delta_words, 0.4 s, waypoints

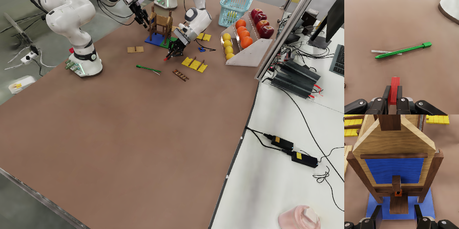R -139 762 1357, 60 77 -23, -36 0 -93, 48. L 28 795 1035, -66 69 -30, -65 -32 69, 13. Camera 862, 5 82 58, 100 -6 0

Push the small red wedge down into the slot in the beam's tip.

R tipaway 0 open 1 L right 9 up 21 away 39 tipaway 21 ccw 11 tipleft 5 close 11
